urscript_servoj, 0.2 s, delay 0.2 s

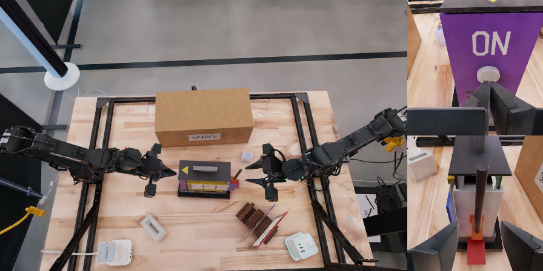R joints 23 54 32 -10 24 14, -55 -151 180, 7 87 -49, 100 -7 1, 37. L joints -7 65 21 18 -1 0, -32 118 136, -7 -90 -43, -100 8 0, 0. Camera -291 9 1034, 41 -1 -91, -3 -100 -1
servoj([0.3966, 0.9386, 0.5516, -0.1825, 0.4142, 0.2478]) # right
rq_move(136) # right
servoj([-0.1175, 1.1371, 0.3640, 0.3210, -0.0218, -0.0060]) # left
rq_move(255) # left

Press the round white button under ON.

rq_move(132) # right
servoj([-0.1178, 1.1776, 0.3809, 0.3515, -0.0227, -0.0054]) # left
